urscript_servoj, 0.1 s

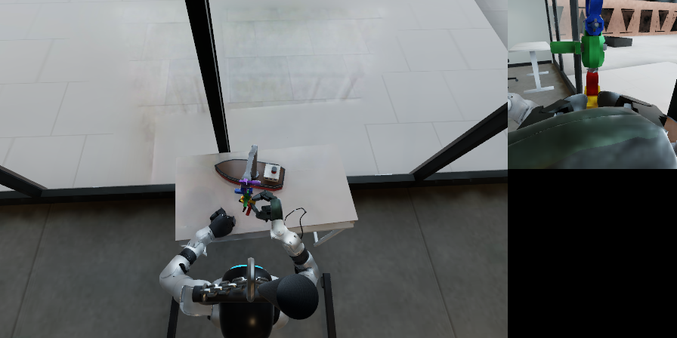R joints -23 -23 14 -38 47 61 -47, 306 -20 206, 35 94 -3, 94 -35 -2, 10, tips -28 78 129, -22 89 127, -57 44 58. L joints -21 41 -50 15 101 7 33, 302 110 15, 58 9 -81, 15 -99 0, 10, tips 21 70 119, 21 82 123, 50 34 46. Camera 26 -8 1100, 42 -2 -91, -2 -100 1
servoj([-0.4030, -0.3960, 0.2506, -0.6560, 0.8192, 1.0695, -0.8143]) # right
rq_move(229) # right
set_thumb([-0.028, 0.078, 0.129]) # right
set_index([-0.022, 0.089, 0.127]) # right
set_middle([-0.057, 0.044, 0.058]) # right
servoj([-0.3713, 0.7226, -0.8732, 0.2704, 1.7635, 0.1165, 0.5739]) # left
rq_move(228) # left
set_thumb([0.021, 0.070, 0.119]) # left
set_index([0.021, 0.082, 0.123]) # left
set_middle([0.050, 0.034, 0.046]) # left

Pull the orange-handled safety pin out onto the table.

rq_move(255) # right
set_index([-0.023, 0.090, 0.127]) # right
servoj([-0.3754, 0.7246, -0.8716, 0.2708, 1.7645, 0.1191, 0.5726]) # left
rq_move(255) # left
set_index([0.021, 0.083, 0.123]) # left
